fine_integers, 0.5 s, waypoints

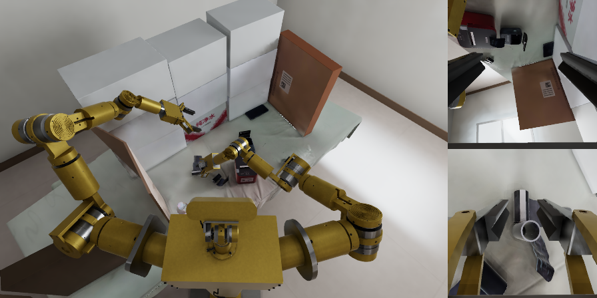R 469 160 66, 22 50 -84, 94 12 32, 38. L 562 139 382, 35 -56 -75, 92 35 17, 90. Camera -193 -15 1255, 56 2 -83, 2 -100 -1
46870,16028,6556,-18101,-22353,-8297,3784,56216,13899,38242,14491,19700,-3471,9043

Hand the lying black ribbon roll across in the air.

46849,16455,4848,-18017,-22425,-8217,3850,56215,13891,38227,14492,19705,-3472,9100
